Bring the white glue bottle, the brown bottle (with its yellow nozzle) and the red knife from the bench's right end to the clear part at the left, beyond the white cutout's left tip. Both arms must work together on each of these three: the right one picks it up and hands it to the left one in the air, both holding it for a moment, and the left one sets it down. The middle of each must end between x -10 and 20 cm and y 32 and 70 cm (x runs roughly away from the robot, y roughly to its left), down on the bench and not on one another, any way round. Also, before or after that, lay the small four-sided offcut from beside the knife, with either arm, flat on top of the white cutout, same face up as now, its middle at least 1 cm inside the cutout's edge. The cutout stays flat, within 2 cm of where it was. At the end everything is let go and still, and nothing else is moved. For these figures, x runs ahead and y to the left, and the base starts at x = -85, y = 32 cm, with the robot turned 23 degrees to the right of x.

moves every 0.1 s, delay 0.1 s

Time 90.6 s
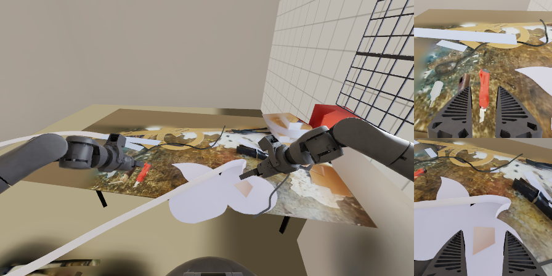C530 R547623389471579554588500547089e619564282 L418624404503571570600500495057e382549269 E500530

R500496501
R500496501
R500496501
R500497501
hold
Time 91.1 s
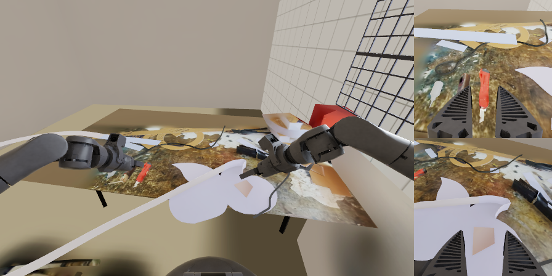C530 R547622389471579554588500547089e619564282 L418624404503571570600500495057e382549269 E500530

hold
hold
hold
hold
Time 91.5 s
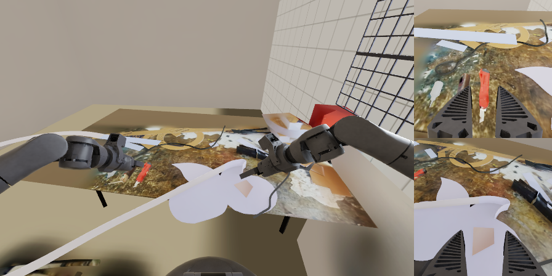C530 R547622389471579554588500547089e619564283 L418624404503571570600500495057e382549269 E500530

hold
hold
hold
hold
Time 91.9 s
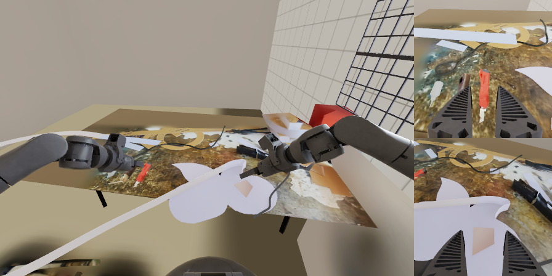C530 R547622389471579554588500547089e619564283 L418624404503571570600500495057e382549269 E500530

hold
hold
hold
hold
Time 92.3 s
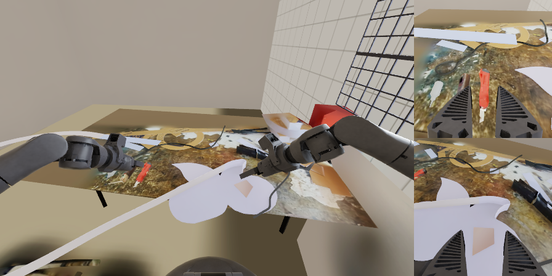C530 R547622389471579554588500547089e619564283 L418624404503571570600500495057e382549269 E500530

done
